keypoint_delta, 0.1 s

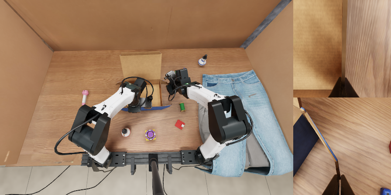R 135 770 382, -29 83 47, 84 -2 54, 3. L -76 765 234, 0 100 -1, 4 -1 -100, 2. Camera 826, -1 93 36, 100 1 0

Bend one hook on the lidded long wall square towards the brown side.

R470500495555498532553498511 L501499499500500505501500496
